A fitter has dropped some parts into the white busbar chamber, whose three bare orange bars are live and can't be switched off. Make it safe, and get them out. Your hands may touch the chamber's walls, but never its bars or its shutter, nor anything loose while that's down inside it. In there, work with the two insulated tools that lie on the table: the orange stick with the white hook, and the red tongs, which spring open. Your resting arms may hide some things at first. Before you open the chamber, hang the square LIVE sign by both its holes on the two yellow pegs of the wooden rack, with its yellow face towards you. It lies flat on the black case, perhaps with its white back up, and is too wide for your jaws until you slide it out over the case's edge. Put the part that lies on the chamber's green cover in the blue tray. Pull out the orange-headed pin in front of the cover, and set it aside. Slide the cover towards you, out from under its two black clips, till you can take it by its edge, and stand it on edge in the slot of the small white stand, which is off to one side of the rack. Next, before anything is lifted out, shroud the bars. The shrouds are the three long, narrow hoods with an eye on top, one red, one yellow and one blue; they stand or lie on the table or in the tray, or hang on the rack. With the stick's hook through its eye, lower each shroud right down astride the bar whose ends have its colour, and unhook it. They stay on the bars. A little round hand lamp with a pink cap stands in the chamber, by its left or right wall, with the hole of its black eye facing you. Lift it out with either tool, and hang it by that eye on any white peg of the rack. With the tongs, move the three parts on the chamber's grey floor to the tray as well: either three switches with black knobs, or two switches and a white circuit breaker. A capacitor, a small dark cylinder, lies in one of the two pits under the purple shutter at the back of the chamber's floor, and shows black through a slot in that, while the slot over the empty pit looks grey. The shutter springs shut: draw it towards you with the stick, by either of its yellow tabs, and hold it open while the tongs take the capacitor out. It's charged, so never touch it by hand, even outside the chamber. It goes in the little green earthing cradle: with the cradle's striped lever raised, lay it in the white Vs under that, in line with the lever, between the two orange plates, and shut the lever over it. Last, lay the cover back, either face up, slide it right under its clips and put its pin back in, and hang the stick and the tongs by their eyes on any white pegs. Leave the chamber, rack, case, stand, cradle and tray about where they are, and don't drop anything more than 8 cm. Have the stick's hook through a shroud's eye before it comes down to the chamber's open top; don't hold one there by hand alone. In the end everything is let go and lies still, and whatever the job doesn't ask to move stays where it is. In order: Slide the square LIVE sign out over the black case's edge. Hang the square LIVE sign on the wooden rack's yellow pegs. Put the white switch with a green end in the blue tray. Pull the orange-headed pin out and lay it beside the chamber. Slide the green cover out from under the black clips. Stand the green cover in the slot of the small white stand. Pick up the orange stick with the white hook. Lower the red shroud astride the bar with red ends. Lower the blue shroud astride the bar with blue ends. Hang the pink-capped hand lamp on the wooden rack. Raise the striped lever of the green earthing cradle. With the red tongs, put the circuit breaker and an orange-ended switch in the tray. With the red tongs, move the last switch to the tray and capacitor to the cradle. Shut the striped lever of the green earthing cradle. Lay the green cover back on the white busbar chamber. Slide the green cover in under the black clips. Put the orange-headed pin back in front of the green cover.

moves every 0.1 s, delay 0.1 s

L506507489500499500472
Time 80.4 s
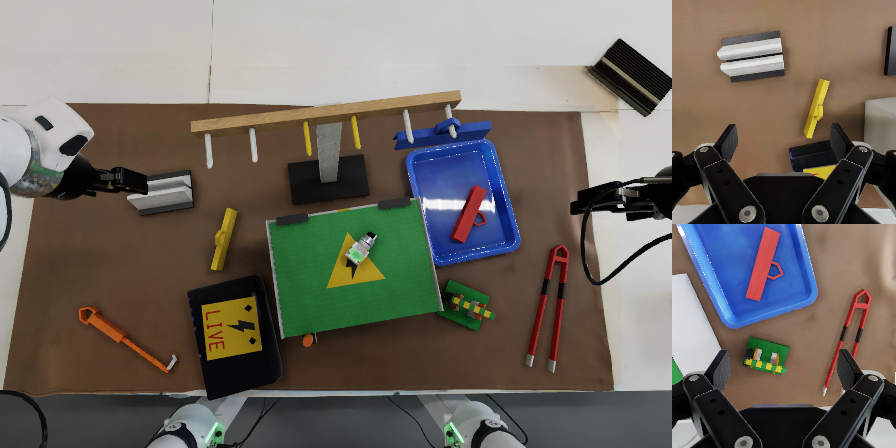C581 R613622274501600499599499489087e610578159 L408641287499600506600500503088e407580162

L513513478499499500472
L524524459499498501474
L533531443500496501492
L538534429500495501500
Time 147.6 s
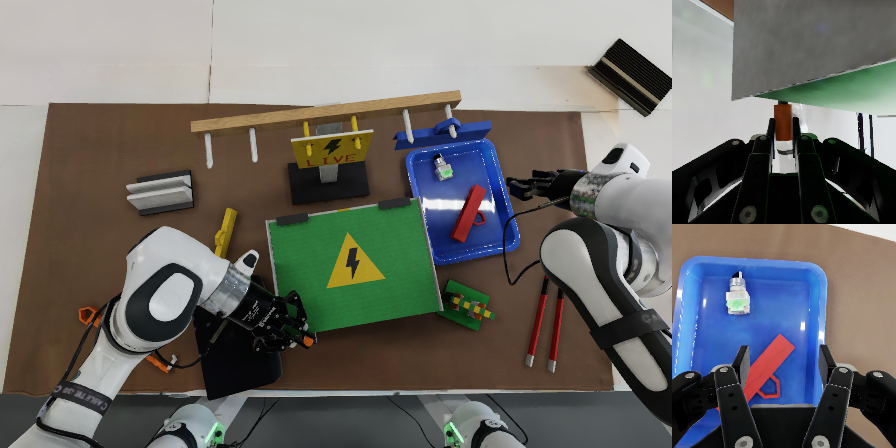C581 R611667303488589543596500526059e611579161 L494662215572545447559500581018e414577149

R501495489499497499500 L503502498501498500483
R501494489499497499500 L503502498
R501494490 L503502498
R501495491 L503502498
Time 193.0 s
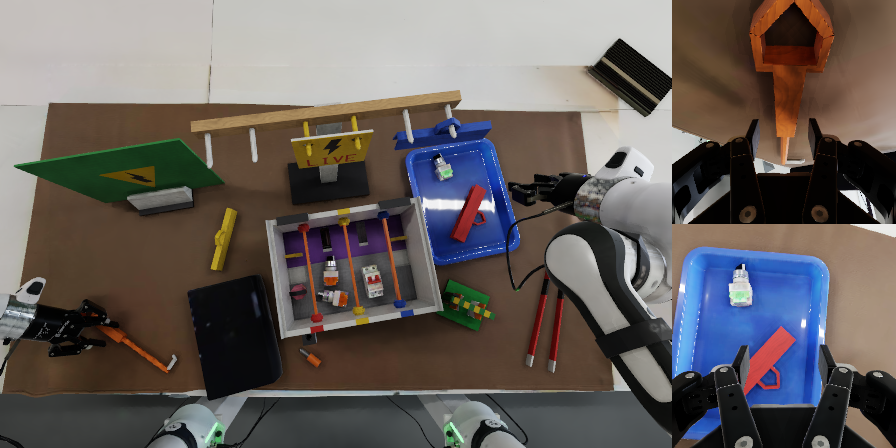C581 R612666300488590542596500529059e611578159 L363710209552579467552501585050e397582167

L495516499
L495516499
L495516499
L495516499
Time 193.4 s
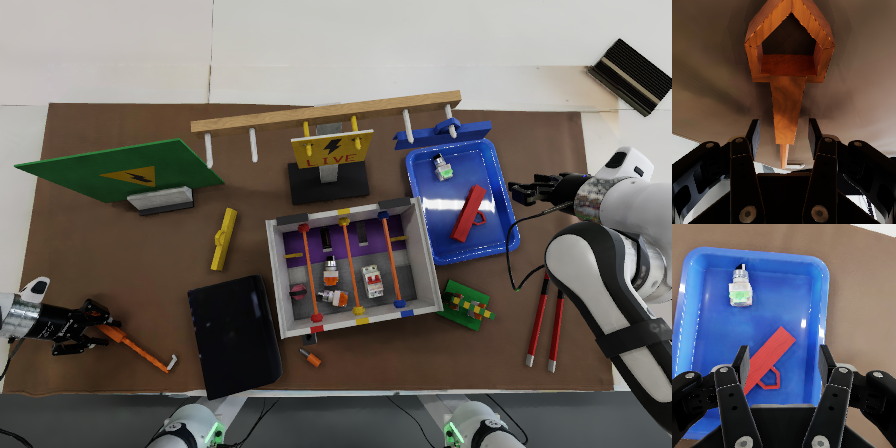C581 R612666300488590542596500529059e611578159 L363712209552579467552501585050e398583169

L494516499
L494516499
L500500500500500500500
hold
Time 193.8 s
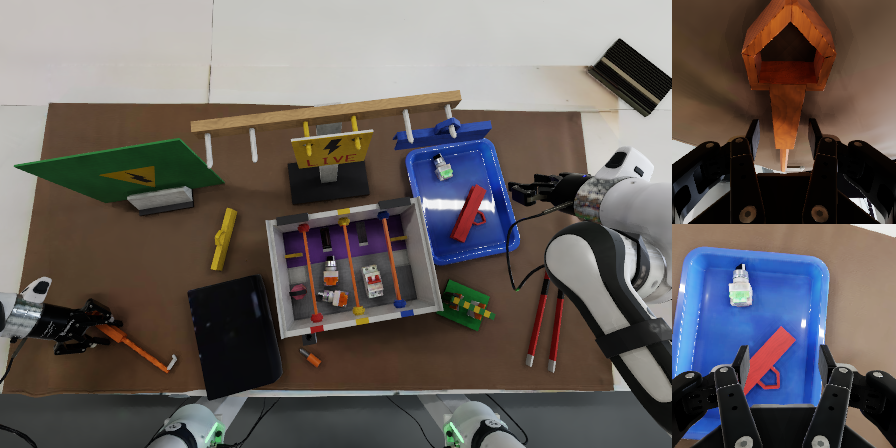C581 R612666300488590542596500529059e611578159 L363713209552579467552500585050e398583170

hold
hold
L500499500
L500497500
L499498499500500500460
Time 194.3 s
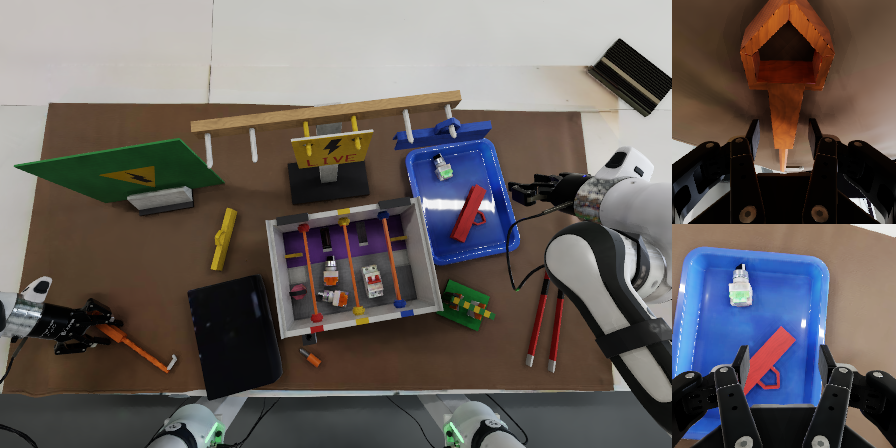C581 R612666300488590542596500529059e611578159 L364713209552579467552501585050e398583170

L499498499500500500460
L499498499500500500460
L499499498500501500470
L499500497500501500480
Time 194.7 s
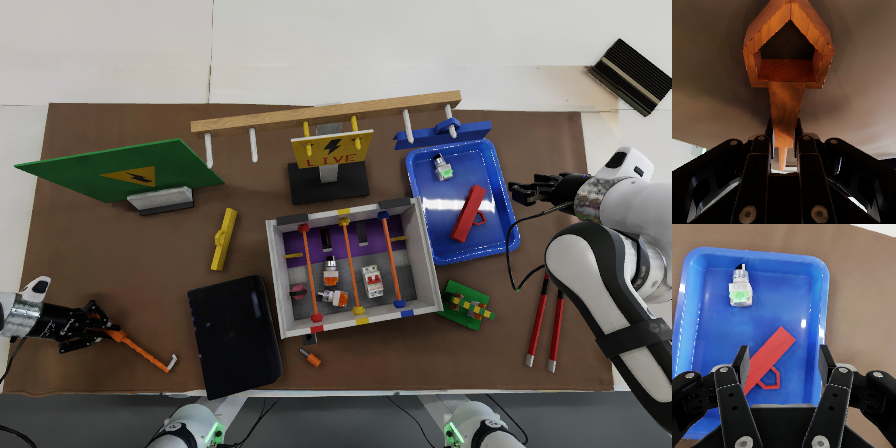C581 R612666300488590542596500529059e611578159 L364712210552579468552500586020e398583170

L499500498500501500480
L499500498500501500480
L499500498
L499500498
L499500498
L499500498
L499500498
hold
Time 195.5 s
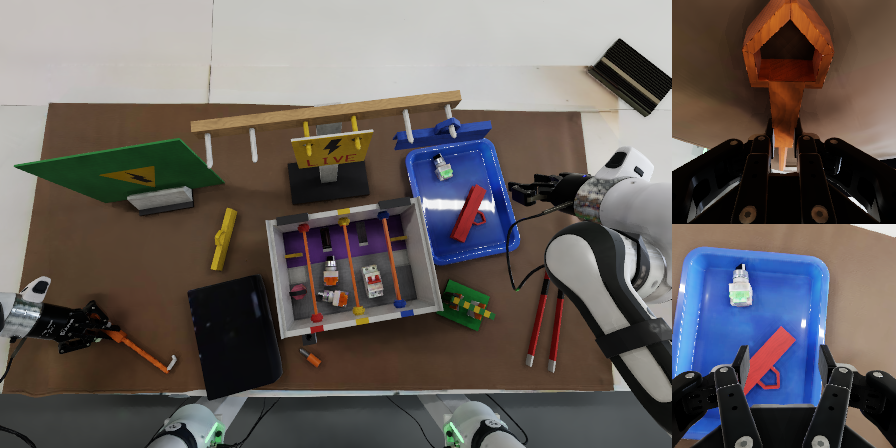C581 R612666300488590542596500529059e611578159 L363712209552579468552501585020e398583170

hold
hold
hold
L500488500
L500476500
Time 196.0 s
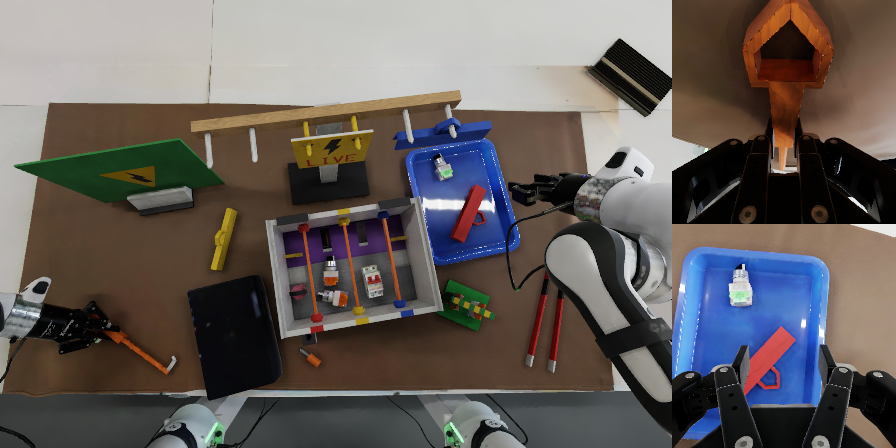C581 R612666300488590542596500529059e611578159 L363712209552579467553501585020e398582169

L502460507503501501490
L505447514506502501490
L509446529513506503490
L512449540519509505490
